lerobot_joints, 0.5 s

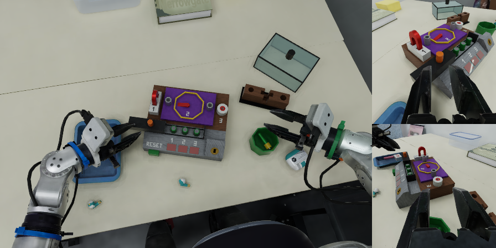R joints 10 -67 -2 -10 56 -3 42, 273 -190 125, 64 73 -26, 75 -66 0, 26. L joints -34 58 -32 12 -48 2 -50, 331 108 94, 38 -86 -34, -91 -40 -1, 19. Camera 104 41 686, 34 -8 -94, -23 -97 0
{"right_j1.pos": 9.9, "right_j2.pos": -67.0, "right_j3.pos": -2.4, "right_j4.pos": -10.0, "right_j5.pos": 55.7, "right_j6.pos": -3.0, "right_j7.pos": 42.4, "right_grip.pos": 32, "left_j1.pos": -33.9, "left_j2.pos": 58.3, "left_j3.pos": -32.3, "left_j4.pos": 12.4, "left_j5.pos": -48.0, "left_j6.pos": 2.1, "left_j7.pos": -50.0, "left_grip.pos": 24}

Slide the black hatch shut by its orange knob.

{"right_j1.pos": 9.9, "right_j2.pos": -67.0, "right_j3.pos": -2.4, "right_j4.pos": -10.0, "right_j5.pos": 55.7, "right_j6.pos": -3.0, "right_j7.pos": 42.4, "right_grip.pos": 33, "left_j1.pos": -35.4, "left_j2.pos": 56.1, "left_j3.pos": -33.6, "left_j4.pos": 13.0, "left_j5.pos": -46.9, "left_j6.pos": 2.8, "left_j7.pos": -48.6, "left_grip.pos": 36}
